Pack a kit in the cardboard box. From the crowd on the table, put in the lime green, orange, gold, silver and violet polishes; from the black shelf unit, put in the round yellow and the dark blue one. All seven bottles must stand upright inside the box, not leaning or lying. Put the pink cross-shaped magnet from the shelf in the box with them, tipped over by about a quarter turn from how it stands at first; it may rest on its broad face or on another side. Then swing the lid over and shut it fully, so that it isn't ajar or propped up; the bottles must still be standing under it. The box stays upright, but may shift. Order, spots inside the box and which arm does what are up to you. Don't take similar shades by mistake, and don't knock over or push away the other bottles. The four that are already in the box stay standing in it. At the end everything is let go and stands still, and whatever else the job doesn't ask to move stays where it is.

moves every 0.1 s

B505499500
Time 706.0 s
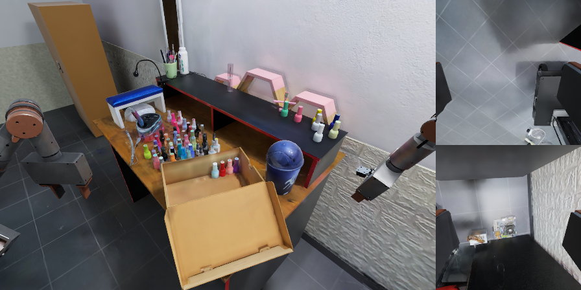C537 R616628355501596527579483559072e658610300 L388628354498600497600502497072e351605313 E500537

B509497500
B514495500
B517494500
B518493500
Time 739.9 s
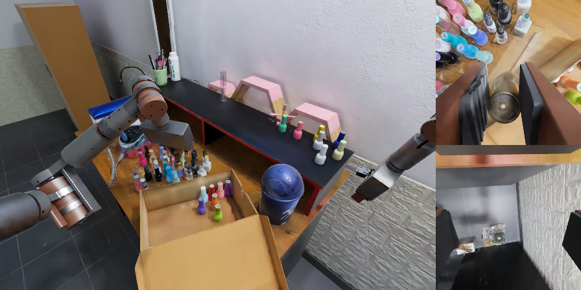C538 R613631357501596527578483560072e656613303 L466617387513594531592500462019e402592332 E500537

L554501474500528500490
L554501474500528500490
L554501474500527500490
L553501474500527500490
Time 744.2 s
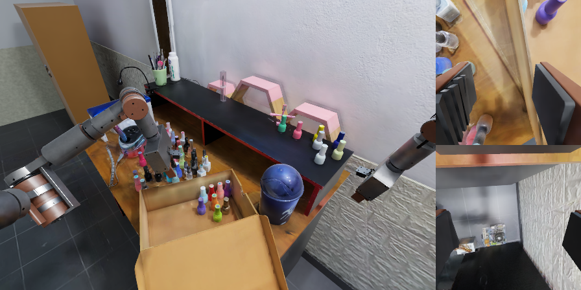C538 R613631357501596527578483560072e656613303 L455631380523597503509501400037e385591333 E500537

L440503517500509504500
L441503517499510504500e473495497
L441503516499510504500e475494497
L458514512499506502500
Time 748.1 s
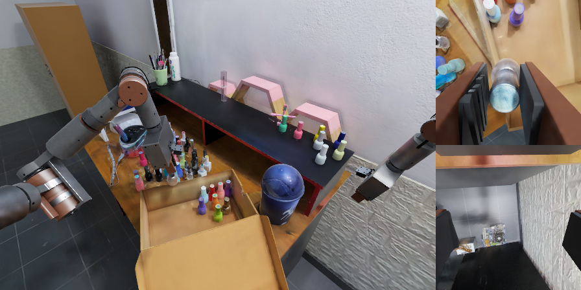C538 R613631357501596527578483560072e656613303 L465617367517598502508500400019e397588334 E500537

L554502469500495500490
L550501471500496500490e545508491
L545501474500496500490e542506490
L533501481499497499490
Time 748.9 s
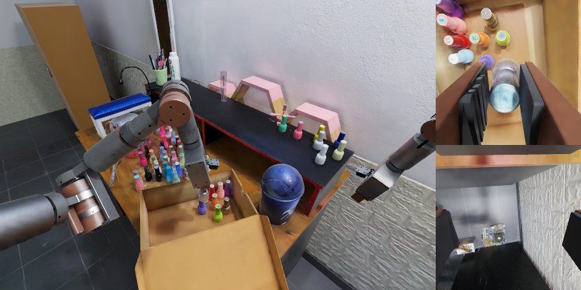C538 R613631357501596527578483560072e656613303 L489618353517599503516500401019e417591329 E500537

hold
L499514501
L497529501
L496544500
L497553500
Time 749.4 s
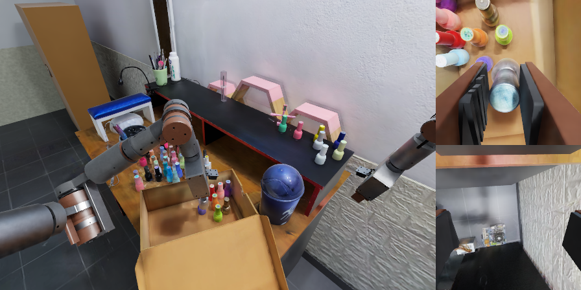C538 R613631357501596527578483560072e656613303 L488632354517598504517501401019e414599327 E500537

L497550499
L498545499e488521492
L499533499e492514494
L498522499
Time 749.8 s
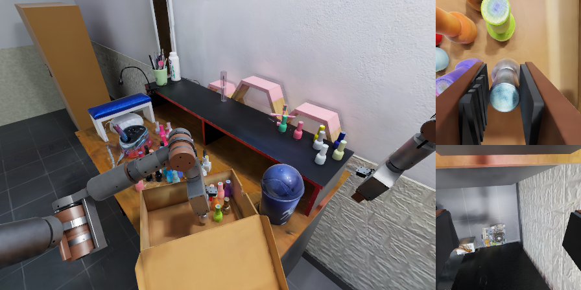C538 R613631357501596527578483560072e656613303 L487648354517599503517500402019e410607324 E500537

L499515499
L500512499
L500507500
L500503500
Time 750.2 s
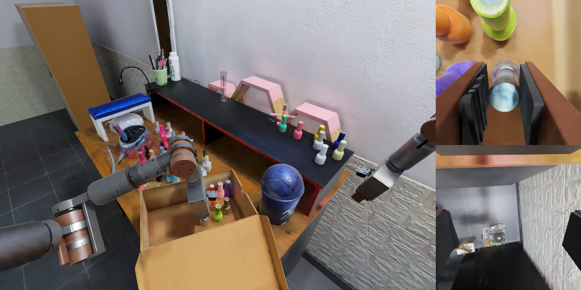C538 R613631357501596527578483560072e656613303 L487653354517599503517500401019e409609323 E500537

L500501500500500500515
L500500500500500500515
L500500499500500500505
Le502504497
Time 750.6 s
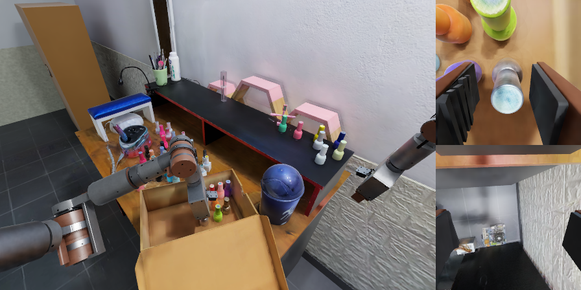C538 R613631357501596527578483560072e656613303 L487653354517599503517500402033e409609323 E500537

hold
hold
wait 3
R500484500498504501500 L500486500
R500468500495509501500 L500472501
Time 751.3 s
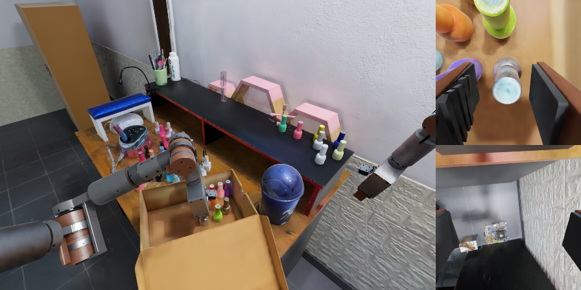C538 R614627356502597523581485556072e655610306 L487649354516599503517500401033e410608323 E500537

R499458502495511502500e495464529 L500458502500499499500
R498454502495512502500e497458528 L499449502500498499500
R501452502494512501500 L494455506500487500500
R499453502494512502500 L488464510500477500500
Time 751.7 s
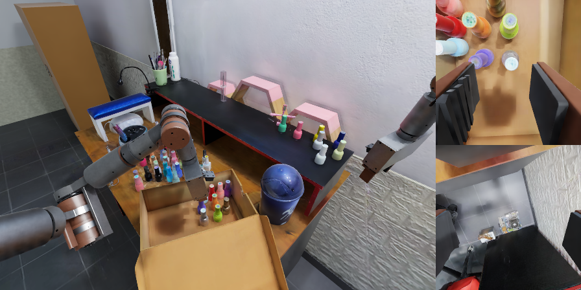C538 R613608356502599513591493541072e653593317 L484631355516599505531500405033e412600327 E500537

R501453501495512502500e512441512 L486476511501474499500e495490506
R501453501495512501500e510442508 L485486512501471499500e493494504
R501453501494512501500 L482492512500471500500
R500453500495512502500 L483493512500471500500
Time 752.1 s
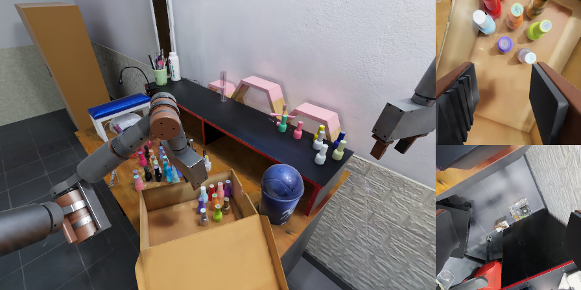C538 R613589356501600503597498523072e656571321 L478624361512598512570500428033e411598328 E500537

R500464500496509501500e502459501 L483493511500471500500
R501475501497506501500e502469499 L483493511500472500500
R500487501 L487495509500478500500e495494504
R500496500 L491496507500483500500e493492505
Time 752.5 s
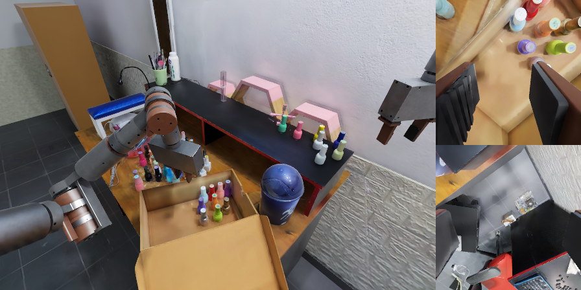C538 R613580356500600499599500516072e656559321 L471622365507599516592500460033e410598329 E500537

L494498504500492500500
Re505493496
Re505493496
hold
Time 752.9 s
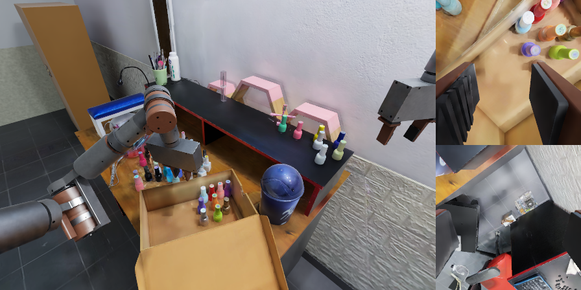C538 R613580356500600500599500516072e657558321 L470622365506599516593500464033e410597329 E500537

hold
hold
hold
hold
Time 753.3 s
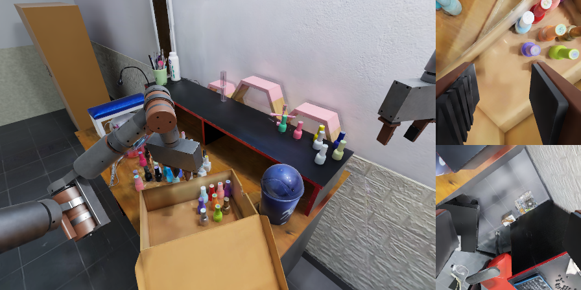C538 R613580356500600499599500516072e657558321 L470622365506599516593500464033e410597329 E500537

hold
hold
B501499506
B500498512
B500498517
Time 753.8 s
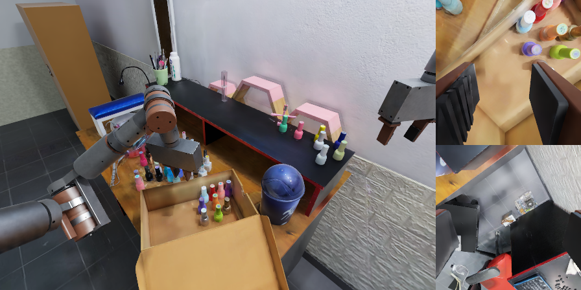C538 R612580357500600499599500516072e657558321 L470622365506599516593500464033e409597329 E500537

B499498520
B499498521
B499497521
B498497521
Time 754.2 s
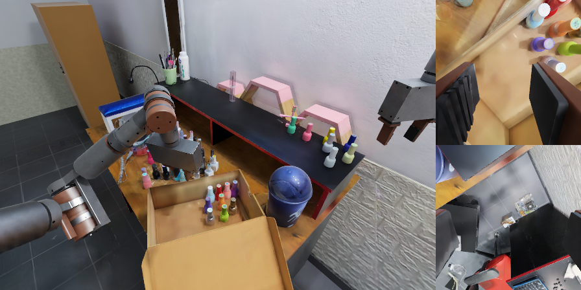C537 R614580360500600499599500516072e658558324 L471621368506599516593500464033e411596332 E500537

B498497521
B498498521
B498498522
B497498522
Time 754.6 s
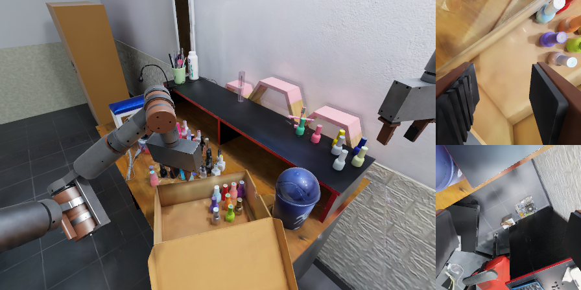C537 R614580357500600499599500516072e658558321 L471622366506599516593500464033e411597329 E500537

B497497522
B497497522
B498497522
B498498521
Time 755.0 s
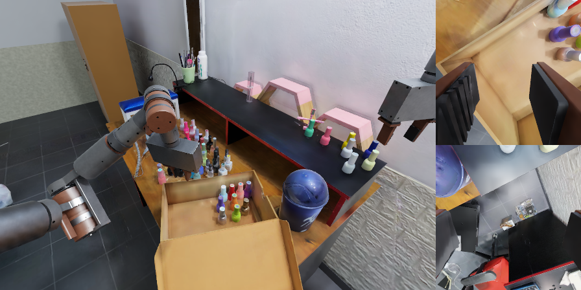C537 R614580357500600499599500516072e658558321 L471622366506599516593500464033e411597329 E500537

B498498521
B497498521
B497498521
B497498522
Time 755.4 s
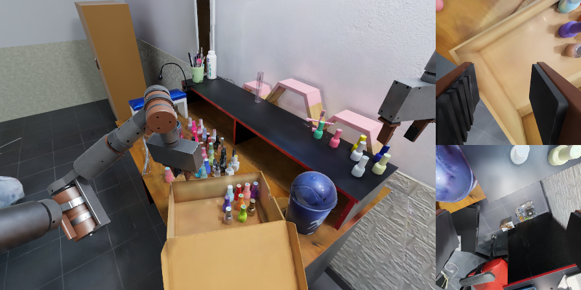C537 R614580359500600499598500517072e658558324 L471621366506599516594500465033e411597329 E500537

B498497522
B498497522
B498497522
B497498521
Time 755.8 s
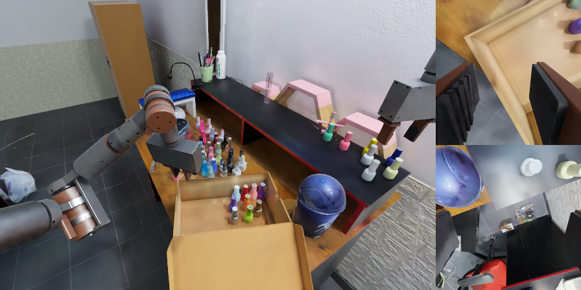C537 R614580359500600499598500517072e658558324 L471621366506599516594500465033e411597329 E500537

B497498521
B497498521
B498498521
B498498522
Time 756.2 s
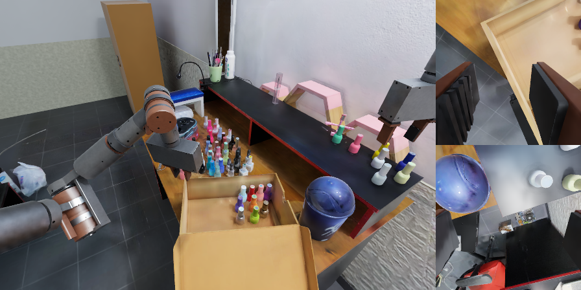C538 R614579359500600499599500516072e658557323 L471621368506599516593500464033e411596332 E500537

B498498522
B497498522
B497498521
B497497521
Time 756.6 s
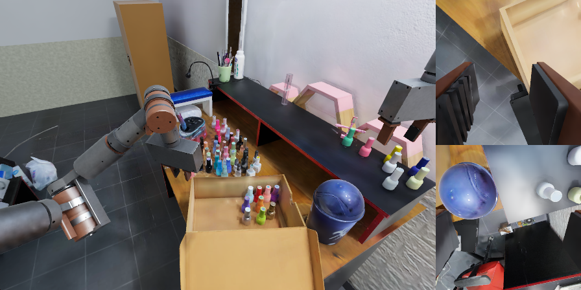C538 R614579359500600499599500516072e658557323 L471621368506599516593500464033e411596332 E500537

B497497521
B497497521
B498498522
B498498522
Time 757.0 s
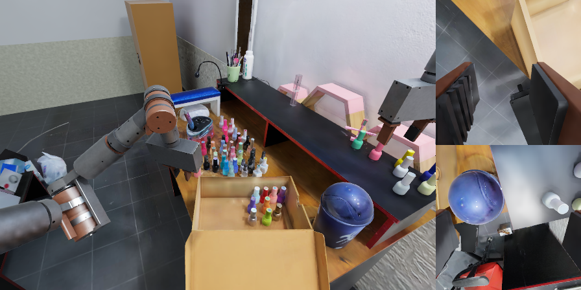C537 R613579359500600499599500516072e657557324 L471621368506599516593500464033e410596332 E500537

B498498522
B497498522
B497498522
B497498521
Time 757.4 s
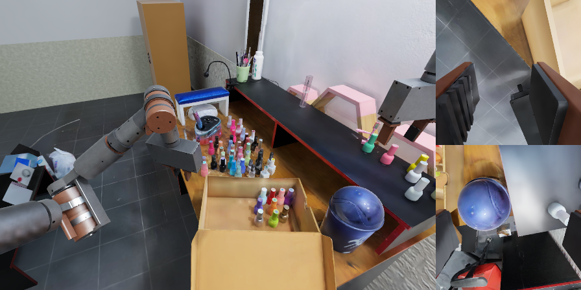C537 R613579359500600499599500516072e657557324 L471621368506599516593500464033e410596332 E500537

B497498521
B497498521
B497498521
B498498522
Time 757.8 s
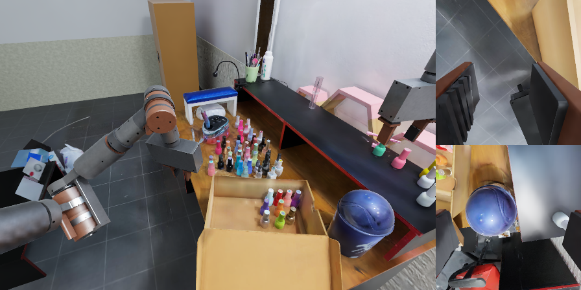C537 R613577358500600499599500517072e657555323 L470619367506599516594500465033e410594330 E500537

B498498522
B498498522
B497498522
B497498521
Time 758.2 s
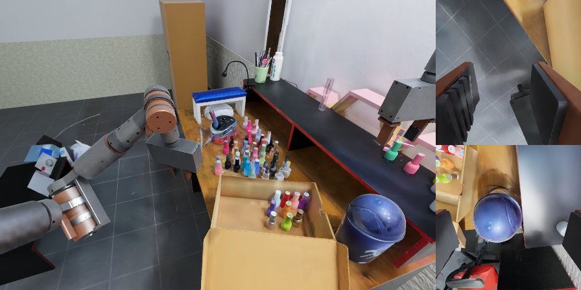C537 R613577358500600499599500517072e657555323 L470619366506599516594500465033e410594330 E500537

B497498521
B497498521
B497498522
B497498522
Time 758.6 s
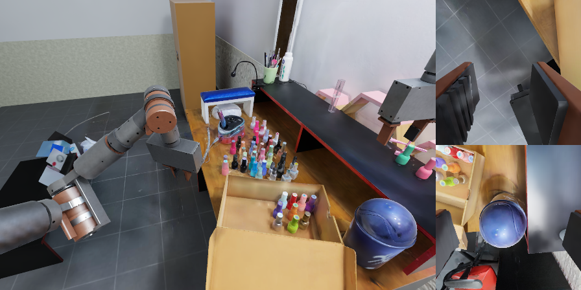C537 R609580358500600499599500517072e654558322 L466622366506599516593500465033e406597329 E500537

B498498516
B498499510
B499499505
hold
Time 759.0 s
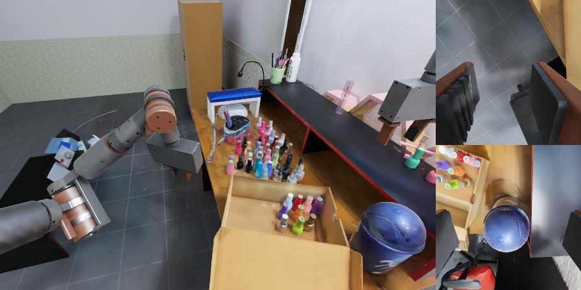C537 R610580357500600499599500516072e654558322 L467622366506599516593500464033e407597330 E499538

hold
hold
hold
E375563
E375563
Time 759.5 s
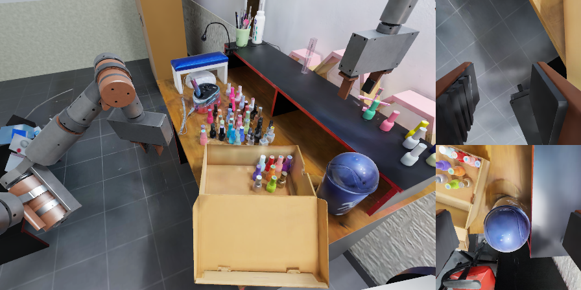C547 R590579371500600499595500530072e639557342 L447620359504599517598500478033e393596315 E489546

E421522
E479502
hold
hold
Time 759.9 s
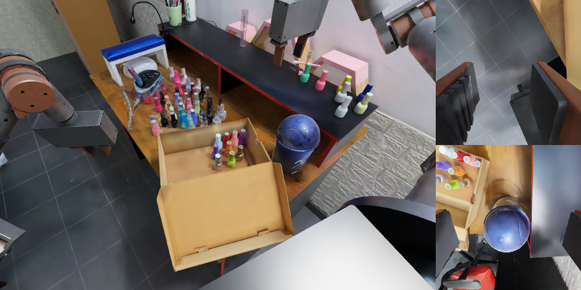C550 R550576394500600499582500557072e607554380 L417618341499599517600500507033e378593282 E475550

R516502502
R532504504
R548506507501502500491
R558507508501502500491e561491478
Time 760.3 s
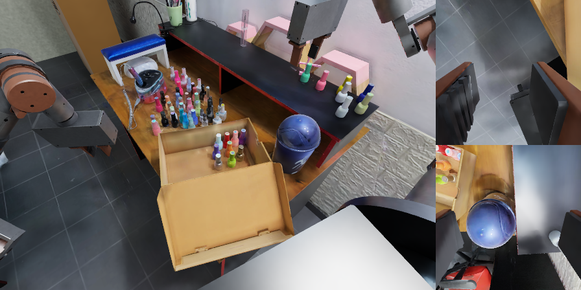C550 R566578396500600500583500556065e620554376 L417618341499599517600500507033e378593282 E475550

R562508508500502499491e562489473
R565507508500503499493
R564507507500503500492
R565508507500503500494
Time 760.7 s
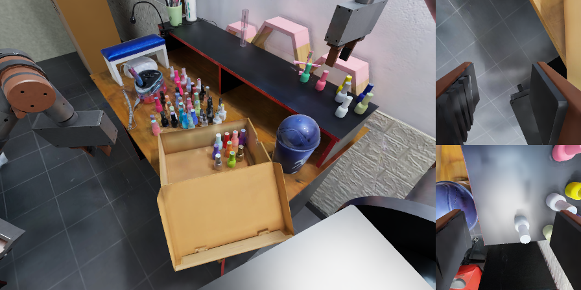C550 R593581400500600500584500554054e644551364 L417618341499599517600500507033e378593282 E475550

R564507507500502499493
R563507507500502499494
R564508507500503500492
R564508506500503500493
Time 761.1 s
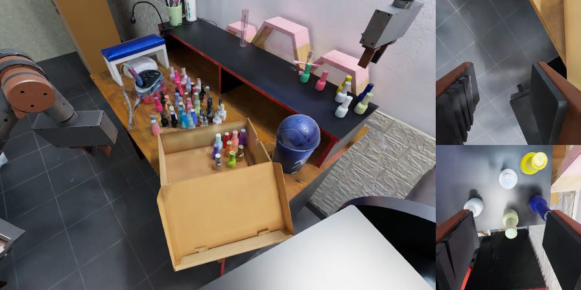C550 R620584403500600501585500553044e659548350 L417618341499599517600500507033e378593282 E475550

R547517504500502500495
R530526503
R515525500
R504521498
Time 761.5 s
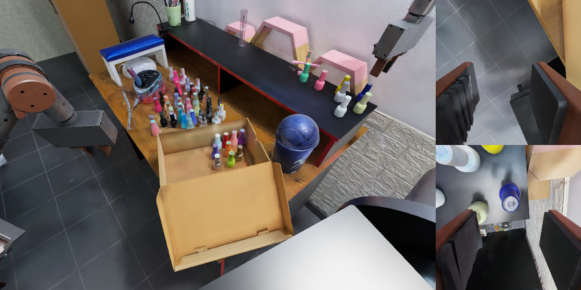C550 R631594405500600501586500551040e666546341 L417618341499599517600500507033e378593282 E475550

R501510499
R501502499
hold
hold
R499507503
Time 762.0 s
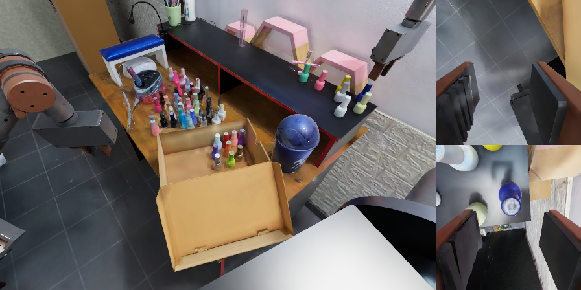C550 R631596405500600501586500552040e666546340 L417618341499599517600500507033e378593282 E475550

R498515505
R499517503
R500517500
R501518499499501499489
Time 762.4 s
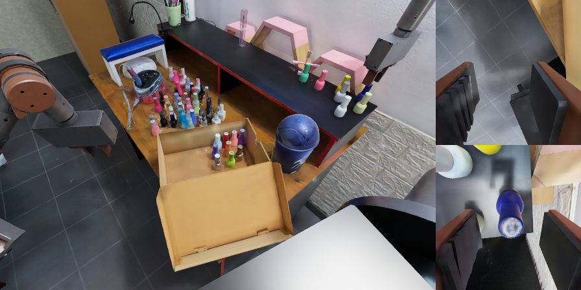C550 R630604406500600501586500551036e667546340 L417618341499599517600500507033e378593282 E475550

R501518499499501499489
R500512500500500500479
R500506499500500500481
R500501500500500500492
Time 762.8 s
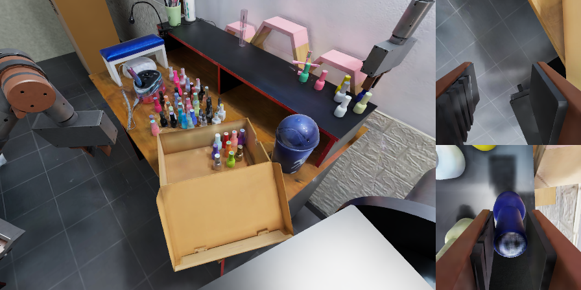C550 R631607406500600501586500551020e667546339 L417618341499599517600500507033e378593282 E475550

R500500500500500500492
R501500500500500500492
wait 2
R500484500
R500467499
R498451501
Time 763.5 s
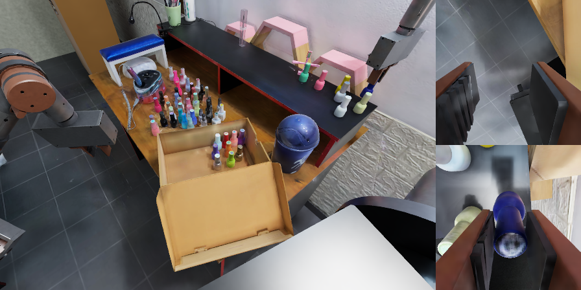C550 R632598405501600499587499550019e666546341 L417618341499599517600500507033e378593282 E475550

R498441501
R479457494
R461475486
R450491480
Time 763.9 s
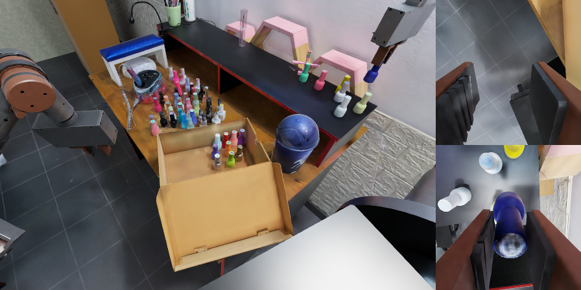C550 R620582401501600500587499550019e660548349 L417618341499599517600500507033e378593282 E475550

R443500477
R441503475
R442503476
R442503476
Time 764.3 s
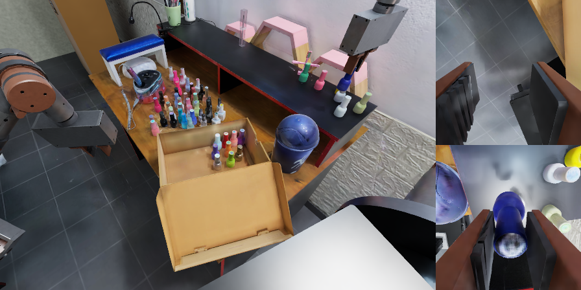C550 R595584390501600500587499549019e651550358 L417618341499599517600500507033e378593282 E475550

R441503475
R441503475
R441503475
R441502475
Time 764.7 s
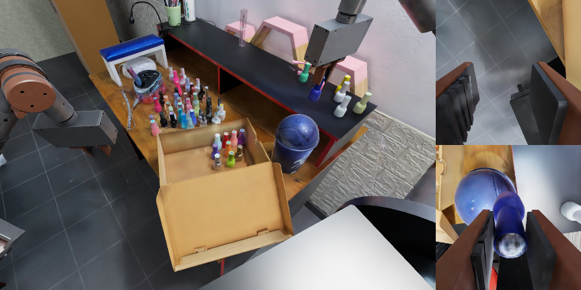C550 R569585379500600500587500549019e633552371 L417618341499599517600500508033e378593282 E475550

R440502475
R440503474
R441503474
R441507474
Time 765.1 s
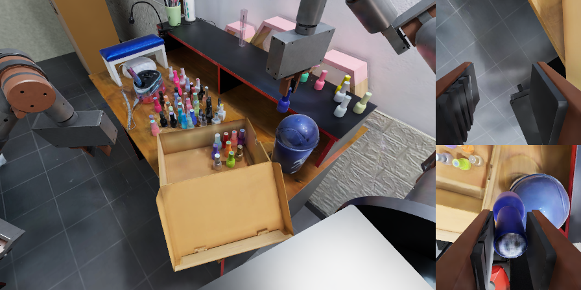C550 R544587368501600500587499550019e607554379 L417618341499599517600500508033e378593282 E475550

R441511474e443495507
R444518475e449497503
R446524476
R451533477
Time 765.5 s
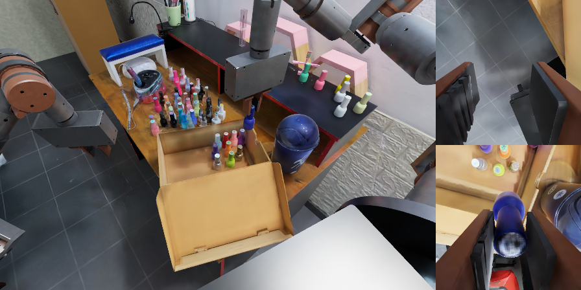C550 R520595357500600501586499550019e585556381 L417618341499599517600500508033e378593282 E475550

R454538479
R461540481
R467539484
R477528488
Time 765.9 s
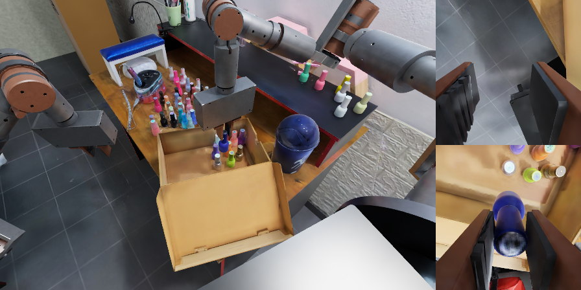C550 R504612350500600501586499551019e570564379 L417618341499599517600500508033e378593282 E475550

R486518492
R494509497
R499502499
hold
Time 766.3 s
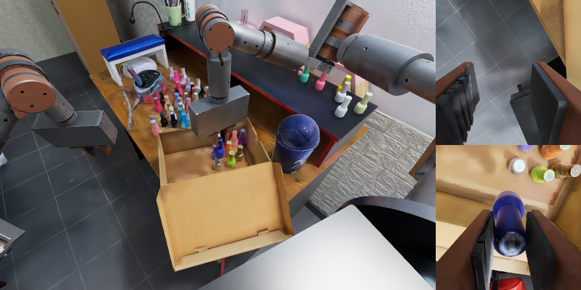C550 R502615349501600501586499551019e568567378 L417618341499599517600500508033e378593282 E475550

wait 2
R502514501
R504529501
R504543501
R504553501
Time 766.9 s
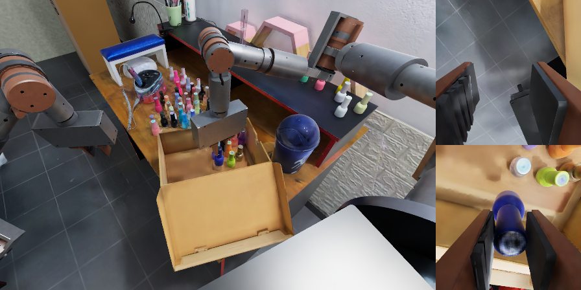C550 R502629349500600501586500551019e570574377 L417618341499599517600500508033e378593282 E475550

R503550500
R502545499e506531493
R502532499e504525494
R502522498
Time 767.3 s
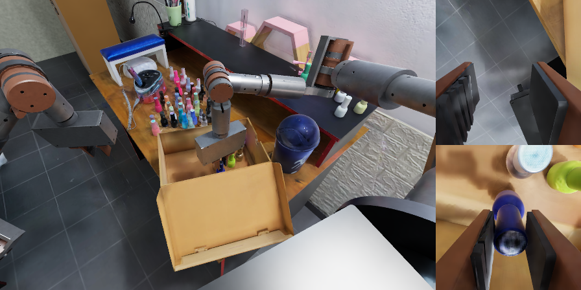C550 R503646349500600501586499551019e573585375 L417618341499599517600500508033e378593282 E475550

R500515499
R500512500
R500507500
R501503500
